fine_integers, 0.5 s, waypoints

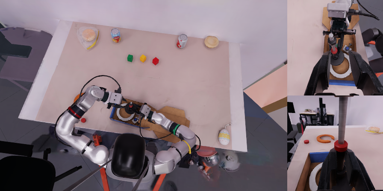R 286 49 127, 32 95 2, 95 -32 7, 13. L 268 76 218, -1 -74 -67, -98 13 -13, 30. Camera 2 -39 1057, 36 2 -93, 10 -99 2
28605,4856,12702,-14026,-10834,-15017,1318,26765,7622,21803,15737,-19094,8322,2987

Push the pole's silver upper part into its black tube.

28210,5139,13272,-13719,-10570,-14989,0,26827,6838,24279,15815,-17460,9229,3066
